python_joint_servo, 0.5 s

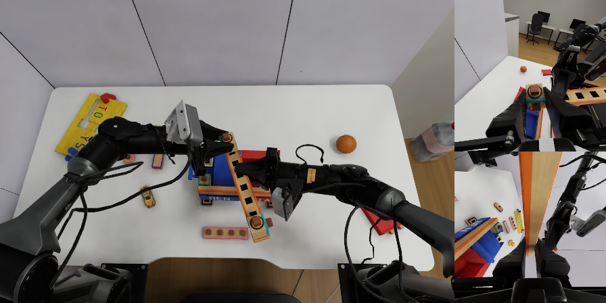R joints 28 82 -35 -69 -51 -36, 225 -2 257, 21 96 -21, 22 16 96, 15. L joints -17 85 -57 -77 58 90, 282 34 289, 15 -91 -39, -93 -26 25, 31. Camera 12 8 854, 40 3 -92, 0 -100 -4
right.servo_j([0.494, 1.428, -0.612, -1.210, -0.893, -0.631])
right.gripper.move(0.015)
left.servo_j([-0.292, 1.486, -0.999, -1.337, 1.016, 1.573])
left.gripper.move(0.031)

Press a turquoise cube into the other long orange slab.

right.gripper.move(0.000)
left.servo_j([-0.301, 1.478, -0.989, -1.344, 1.007, 1.577])
left.gripper.move(0.000)
